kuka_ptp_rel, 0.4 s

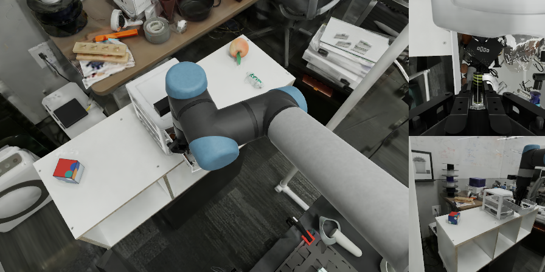R joints -197 -80 107 -117 -90 -14, 538 -25 153, 0 0 -100, -5 -100 0, 14. Camera 270 155 844, 35 -29 -89, -64 -77 0

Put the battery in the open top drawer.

PTP_REL {A1 0.00, A2 -0.09, A3 0.13, A4 -0.20, A5 0.00, A6 -0.02}
GRIP(28.6)
